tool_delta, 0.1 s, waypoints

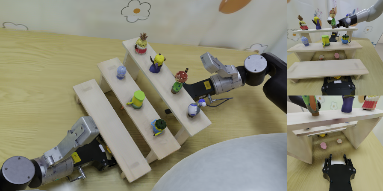R 222 666 447, -85 48 -21, -24 -1 97, 51. L 72 683 300, 77 39 51, 55 0 -83, 50. Camera 701, 18 81 56, 98 -22 0

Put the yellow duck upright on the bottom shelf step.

R500500500498500501499 L499500500500500500460
